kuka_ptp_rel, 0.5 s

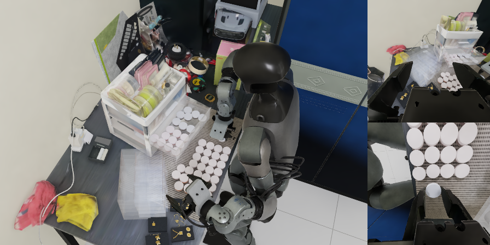R joints -70 -38 78 -30 71 76 -9, 134 -51 46, -5 17 -98, 100 -1 -5, 29. L joints 11 17 78 -42 -24 50 -83, 157 277 231, 90 -36 -24, -36 -93 5, 82. Camera -49 713 1239, 23 -53 -82, -91 -40 0

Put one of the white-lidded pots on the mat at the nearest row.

R: PTP_REL {A1 1.11, A2 1.39, A3 4.74, A4 4.08, A5 -7.25, A6 -4.74, A7 3.89}
R: GRIP(17.9)
